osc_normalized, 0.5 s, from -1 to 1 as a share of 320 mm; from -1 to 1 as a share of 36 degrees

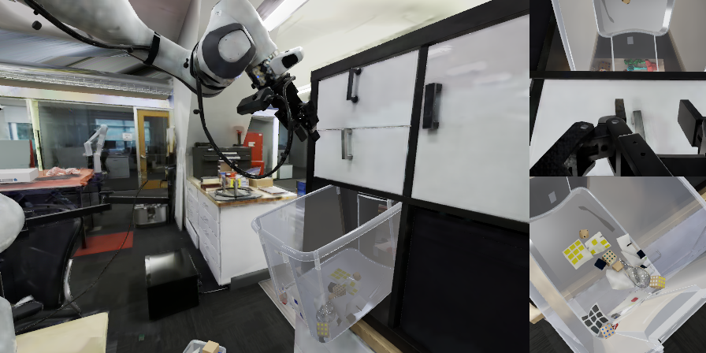R 636 24 535, 65 -3 -76, 4 100 -1, 49. Camera 235 -459 521, 48 86 -15, 87 -49 2

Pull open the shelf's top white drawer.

[0.134, -0.008, 0.312, 0.001, -0.200, 0.000, -0.10]
